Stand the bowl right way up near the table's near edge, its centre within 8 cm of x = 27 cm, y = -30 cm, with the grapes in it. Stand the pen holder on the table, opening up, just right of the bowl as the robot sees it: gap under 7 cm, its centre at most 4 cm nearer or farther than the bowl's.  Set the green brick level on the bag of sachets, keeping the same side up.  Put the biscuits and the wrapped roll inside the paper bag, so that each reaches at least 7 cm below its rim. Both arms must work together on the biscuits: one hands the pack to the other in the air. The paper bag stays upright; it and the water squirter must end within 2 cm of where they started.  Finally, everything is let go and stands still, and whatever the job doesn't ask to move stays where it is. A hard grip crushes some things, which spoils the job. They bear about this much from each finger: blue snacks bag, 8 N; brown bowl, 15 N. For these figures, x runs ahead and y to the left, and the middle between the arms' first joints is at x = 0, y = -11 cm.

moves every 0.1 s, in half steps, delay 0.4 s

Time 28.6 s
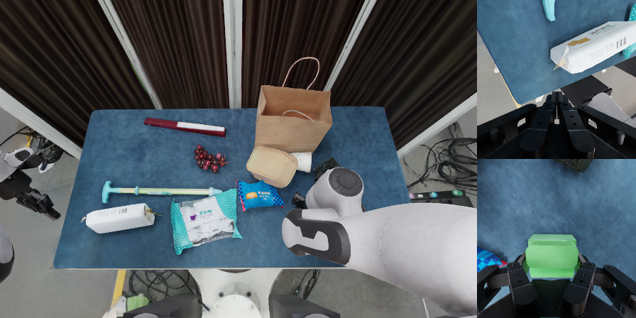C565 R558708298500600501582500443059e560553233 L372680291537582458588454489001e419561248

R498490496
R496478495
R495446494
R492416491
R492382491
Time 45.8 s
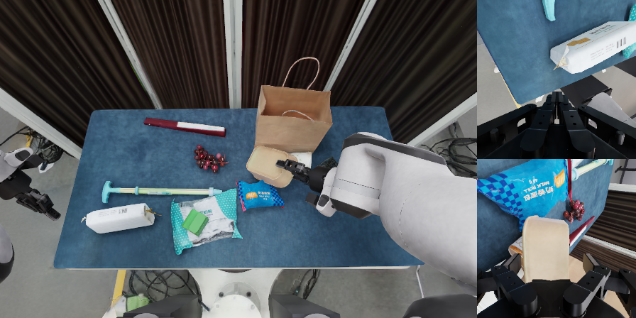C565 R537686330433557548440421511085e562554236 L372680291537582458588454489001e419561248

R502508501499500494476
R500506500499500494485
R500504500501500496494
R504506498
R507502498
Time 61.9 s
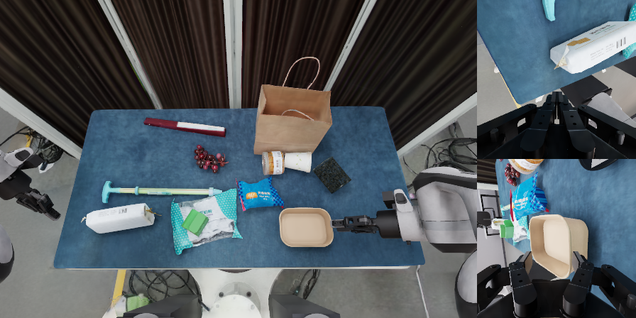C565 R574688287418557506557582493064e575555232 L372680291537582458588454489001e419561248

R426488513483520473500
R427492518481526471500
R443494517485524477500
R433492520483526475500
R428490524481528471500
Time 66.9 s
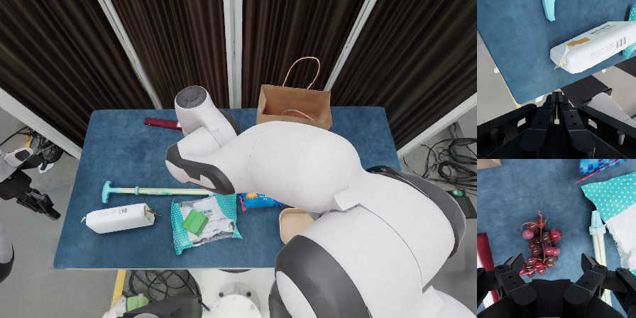C565 R475694341499600500475500403080e538571260 L372680291537582458588454489001e419561248

R491504518
R493504517
R493506517
R495506511
R495504506
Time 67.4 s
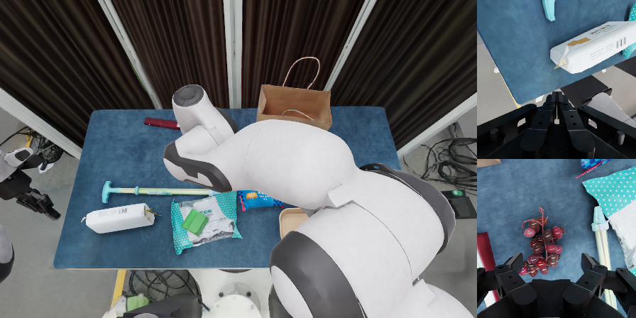C565 R475695343499600500474500403080e537573262 L372680291537582458588454489001e419561248

hold
hold
R500496497
R501496496
R501496496
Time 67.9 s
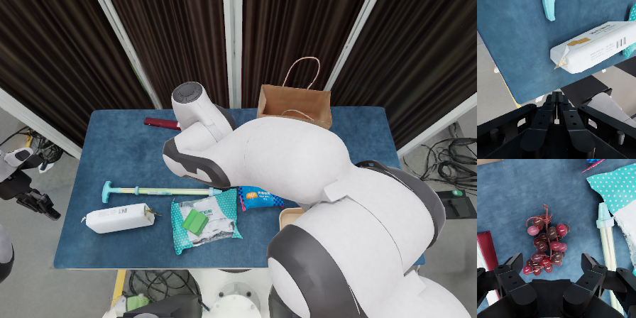C565 R474696345500600499473499404080e537575263 L372680291537582458588454489001e419561248

R501498496
R501498496
R501498496
R502498497
R502498497
R502506497500504500500
R502516497500508500500
R501538498500518500500
R500560500500524500500
R500572503501522498500
R498574506503516500500
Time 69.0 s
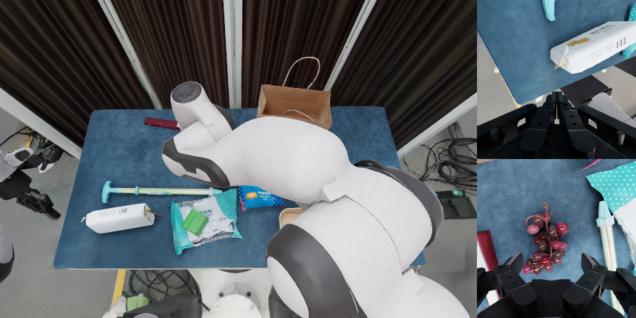C565 R473696345500600499471499404080e536575264 L372680291537582458588454489001e419561248

R497566510504510501500
R496556512505506504500
R497542515505502504500
R497532515
R497522515506500502460
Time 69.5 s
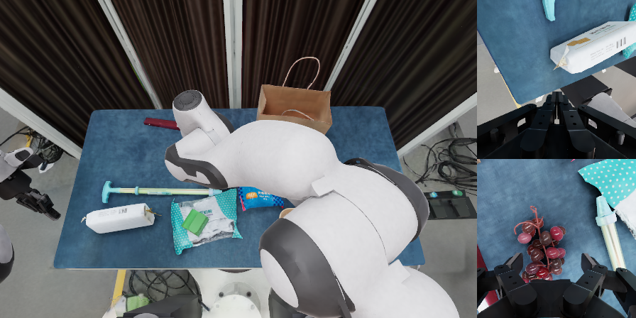C565 R474705343501600498460498408080e535578266 L372680291537582458588454489001e419561248

R495514516506500502460
R497512515504500501460
R495512514503500502463
R496514509503500502472
R496518505502500501481
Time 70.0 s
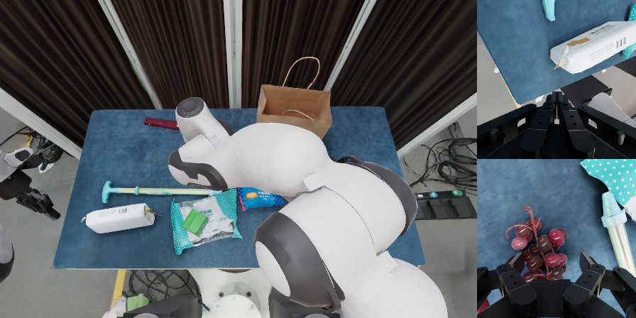C565 R474710343501600498460499408067e534581268 L372680291537582458588454489001e419561248

R500520503502502501489
R502520501500502500490
R502520501499502502490
R502520501
R502520501
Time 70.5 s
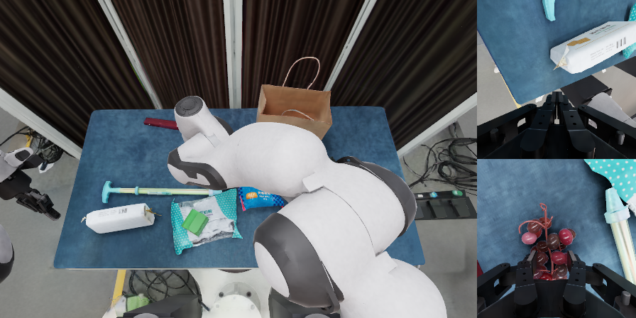C565 R473709345501600500460500408040e534581267 L372680291537582458588454489001e419561248

R502520501
R502520501
R502514501
R503506500
R504486498
R506468495
R509442484
R513418475
R518392459
R521376441
R523370428
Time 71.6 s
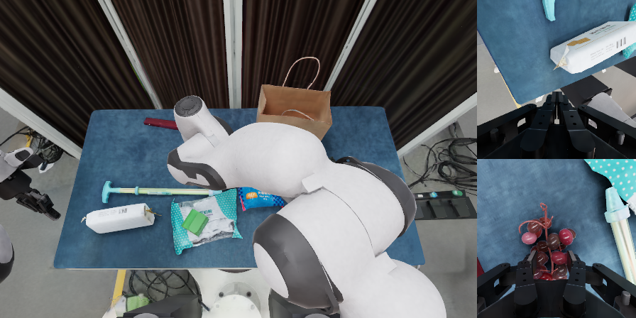C565 R473707345501600500460500409040e534579266 L372680291537582458588454489001e419561248

R528374421
R529398430
R528422441
R526454457
R521474468
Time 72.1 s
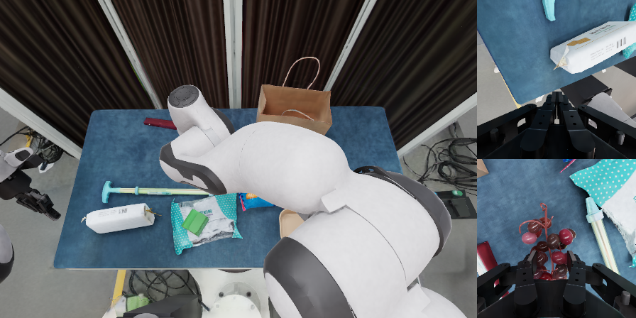C565 R474690340501600501458501409040e536571258 L372680291537582458588454489001e419561248

R517488477496496502490
R511490481496496502490
R510488483498496503490
R509486484498496503490
R508486486
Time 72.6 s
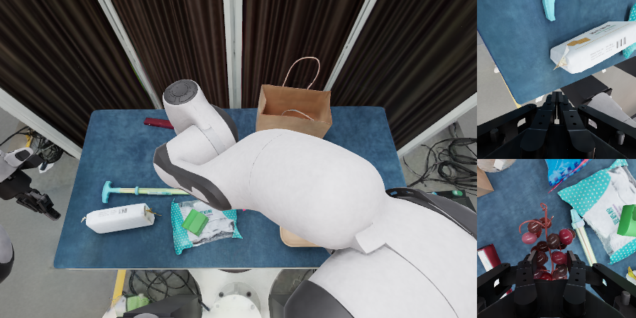C565 R476681335501600501458502409040e539564250 L372680291537582458588454489001e419561248

R507488490
R503492492
R501498496
hold
R499504502
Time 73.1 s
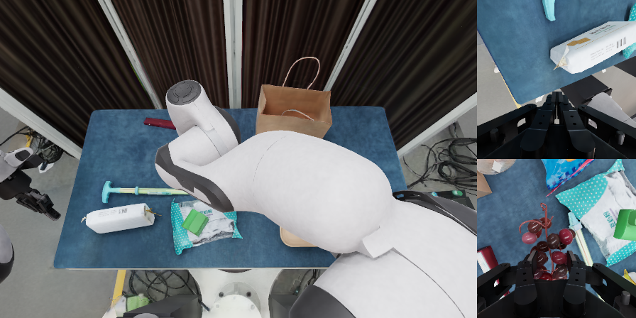C565 R477680333500600500459500409040e540563249 L372680291537582458588454489001e419561248

R498504503
R498502503
R498502503
R498502503
R498502503
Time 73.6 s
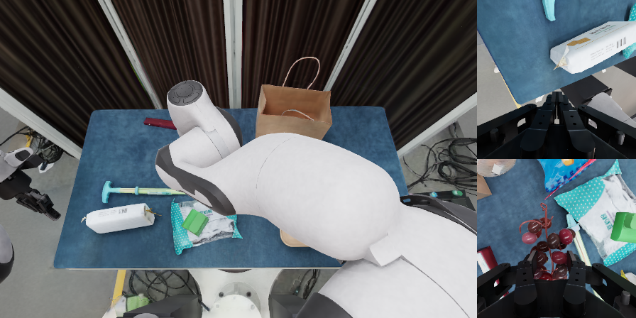C565 R477680332500600500459500409040e541562247 L372680291537582458588454489001e419561248

R498502503
R498502503
R508504499500498500490
R519504491
R545504476499494502490
R567504460499490502490
R568498458499490502490
R576494451502488501490
R577490445503488502490
R574492447504488501490
R579492444504488501490
R583494442504488501490
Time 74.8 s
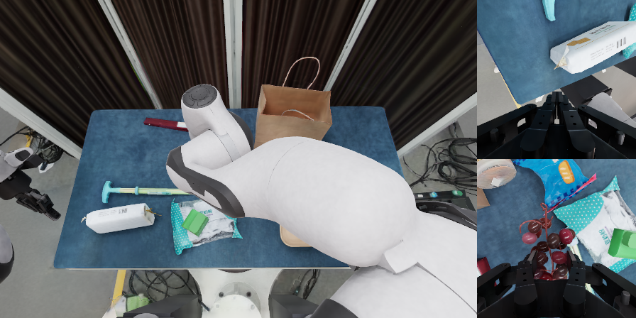C565 R487682328500600496464496407040e544559244 L372680291537582458588454489001e419561248

R577494445503488502490
R582494446503488502490
R585494446503488502490
R581494450506488502490
R582494449506488502490
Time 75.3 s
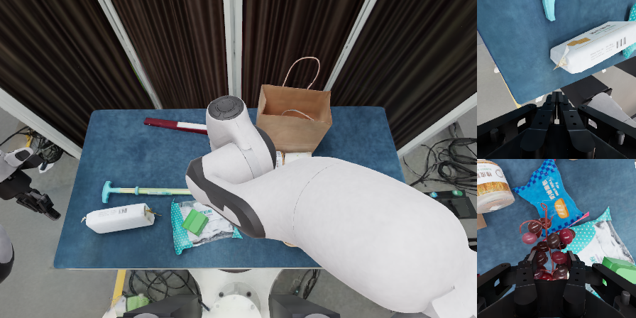C565 R500682319500600494471495405040e548555235 L372680291537582458588454489001e419561248

R586496447506488502490
R580496449504488501490
R582496449504488501490
R584496447504488501490
R578496451506488502490
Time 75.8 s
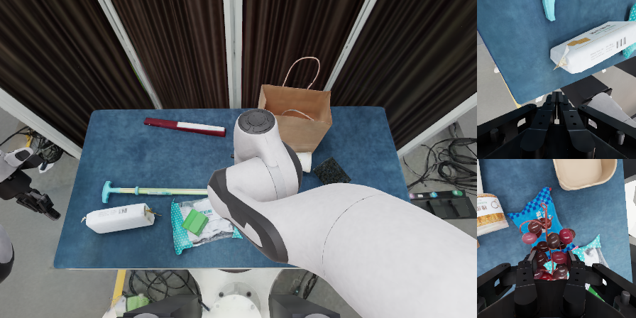C565 R515682309500600493479493403039e552552224 L372680291537582458588454489001e419561248

R580496449506488502490
R584496447506488502490
R577496450504488501490
R580496449503488502490
R581496448503488502490
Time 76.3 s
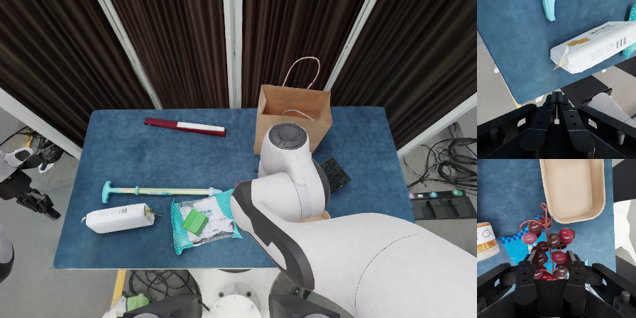C565 R528682302500600492485492401039e554550215 L372680291537582458588454489001e419561248

R577498450503488502490
R579504446503488500490
R580512445503488500490
R567532453503488500490
R556548461504490498490
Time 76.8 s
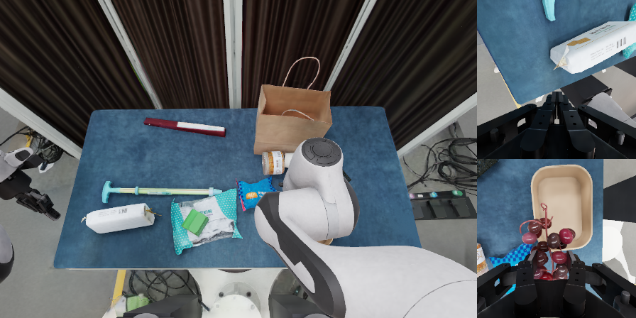C565 R542683294499600491492491401039e557550206 L372680291537582458588454489001e419561248

R535566479504492498490
R521574488504494498490
R512568497
R510564500
R508556503
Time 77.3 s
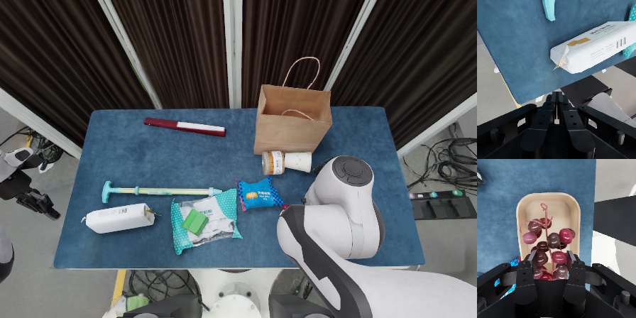C565 R552688286499600491497491400039e558550202 L372680291537582458588454489001e419561248

R509550504
R509542504
R508536503
R506532505
R508530506
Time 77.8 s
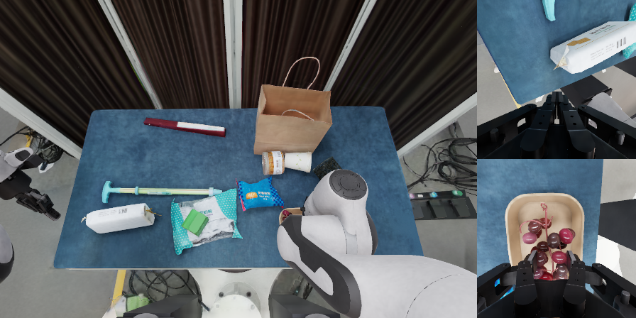C565 R553697285499600492498492400039e558550211 L372680291537582458588454489001e419561248

R508528506
R508526506
R508524506
R508520506502498497527
R508516506502498497527
